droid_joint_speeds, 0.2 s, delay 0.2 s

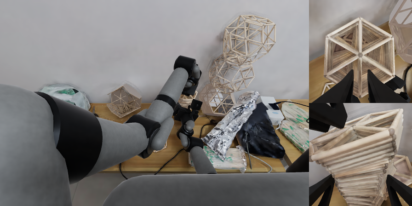R joints 18 -7 -7 -86 10 -13 0, 602 -96 79, 99 2 -10, -2 -93 -38, 72. L joints -20 -23 -22 -74 -5 74 1, 611 -97 161, 43 -21 -88, -47 -88 -2, 19. Torso joints 627. Base. Camera 63 63 658, 69 -1 -72, -2 -100 0

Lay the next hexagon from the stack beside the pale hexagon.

[0.00, 0.00, 0.00, 0.00, 0.00, 0.00, 0.00, 0.24, 0.01, 0.00, 0.01, 0.00, 0.00, 0.02, 0.00, 0.78, 0.000, 0.000, 0.000, 0.00]
